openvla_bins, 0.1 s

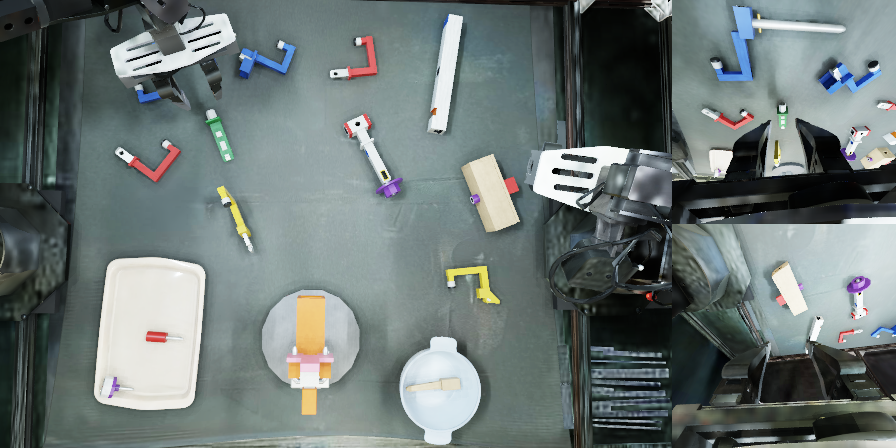R 274 -70 538, -1 -20 98, -99 -14 -4, 53. L -198 -183 636, 1 26 97, 93 -35 8, 36. Camera 699, 5 -7 -100

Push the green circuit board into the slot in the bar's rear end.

128 128 128 128 128 128 199 128 128 132 128 128 128 137
